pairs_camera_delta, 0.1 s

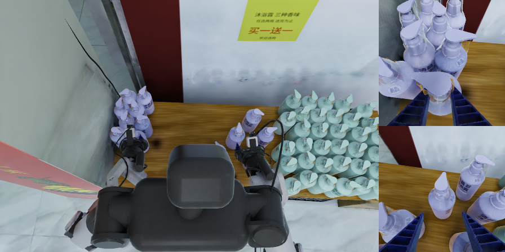R 256 79 1286, -15 -52 84, 98 -17 7, 65. L -258 49 1349, -8 -51 86, 100 -9 5, 32. Camera 1474, 0 -34 -94

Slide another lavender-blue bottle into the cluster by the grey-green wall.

R: position x=+0 y=+0 z=+0 rotation rx=-0.1 ry=+0.0 rz=+0.0 grip=-1 | L: position x=+0 y=-6 z=-4 rotation rx=+1.1 ry=+0.2 rz=+0.0 grip=-32
